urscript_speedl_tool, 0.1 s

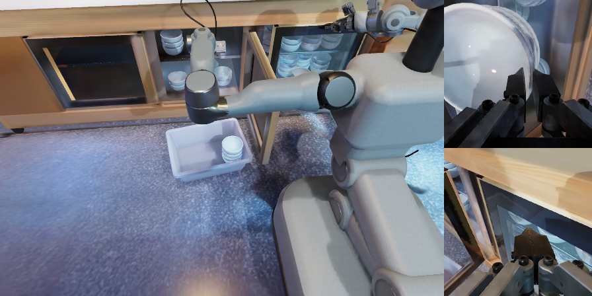R 445 573 1178, -67 41 62, 68 0 74, 0. L -93 704 1121, -9 69 72, 9 73 -68, 8. Camera 1198, 0 77 64, 100 0 0

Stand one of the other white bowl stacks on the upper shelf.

speedl(in_tool([0.000, 0.000, 0.000, 0.00, 0.00, 0.00]), a=5) # right
rq_move(255) # right
speedl(in_tool([0.002, -0.107, 0.101, 0.00, 0.00, 0.00]), a=5) # left
rq_move(255) # left
